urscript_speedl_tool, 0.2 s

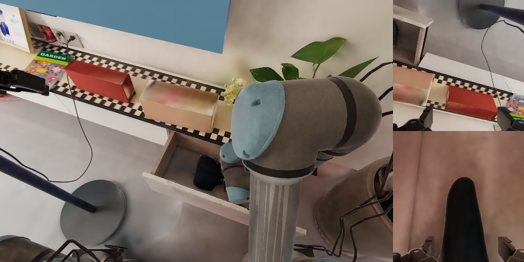R 163 919 299, 13 99 2, -27 6 -96, 87. L -376 341 311, -2 87 49, -100 -2 0, 87. Camera 1018, 1 85 52, 100 -1 0

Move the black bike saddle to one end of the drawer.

speedl(in_tool([-0.005, 0.000, 0.028, -0.06, 0.00, 0.02]), a=5) # right
rq_move(0) # right
speedl(in_tool([0.000, 0.000, 0.000, 0.00, 0.00, 0.00]), a=5) # left
rq_move(1) # left
